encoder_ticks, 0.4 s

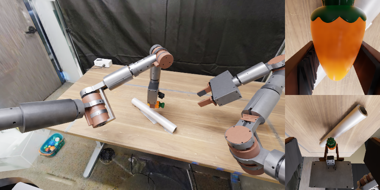R joints -32 114 143 -85 -13 126 77, 665 -130 177, 0 67 -74, -100 1 0, 64. L joints -152 -103 130 -57 -33 111 29, 670 93 89, 0 0 -100, -100 -6 0, 35. Torso joints 504. Base. Head 14 40. Camera 146 20 592, 74 18 -65, 24 -97 0
1683,3346,3680,1077,1901,3477,2920,64,320,871,3528,1398,1678,3309,2378,35,504,0,0,2048,2209,2503

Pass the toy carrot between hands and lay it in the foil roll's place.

1683,3346,3680,1077,1901,3477,2920,63,318,870,3534,1403,1673,3303,2409,31,504,0,0,2048,2209,2502
